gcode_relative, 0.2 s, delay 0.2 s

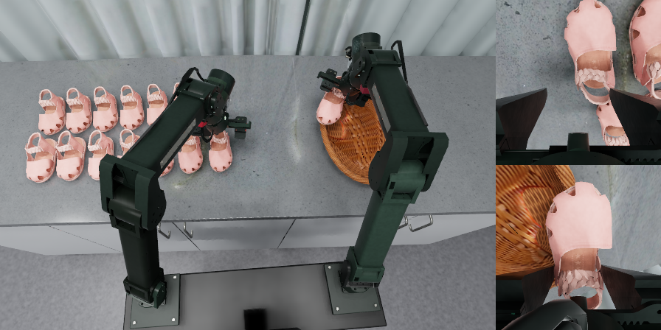R 504 -282 131, 41 5 -91, 38 90 22, 59. L 404 58 104, 20 -12 -97, 18 98 -8, 73. Camera -23 17 823, 41 -3 -91, -7 -100 0

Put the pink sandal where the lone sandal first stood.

T1 G91 G1 X-8.0 Y24.3 Z-1.2 A1.1 B1.3 C-4.9 S52.7
T2 G91 G1 X-6.1 Y-9.3 Z10.5 A-2.1 B-5.9 C-5.6 S83.8
